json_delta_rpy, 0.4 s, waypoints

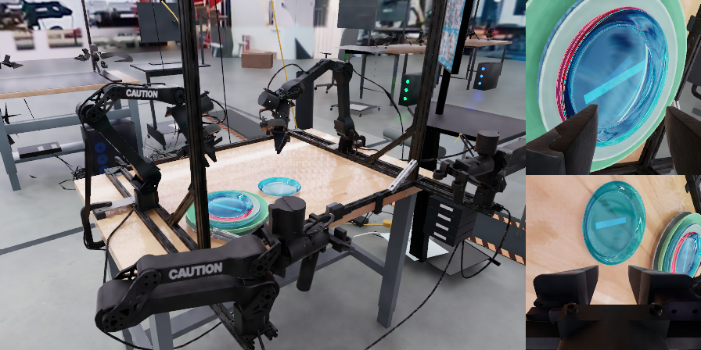R -33 -47 119, -43 45 -79, -51 59 62, 34. L -99 275 165, -59 -22 -77, -71 -30 63, 35. Camera -1100 775 611, 75 -53 -41, -57 -82 0

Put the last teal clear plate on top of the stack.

{"right": {"position": {"x": 18.3, "y": -5.4, "z": 18.5}, "rotation": {"roll": -0.2, "pitch": -1.4, "yaw": -24.3}, "grip": 0.44}, "left": {"position": {"x": 0.0, "y": 0.0, "z": -0.2}, "rotation": {"roll": 0.1, "pitch": -0.2, "yaw": -0.2}, "grip": 0.44}}
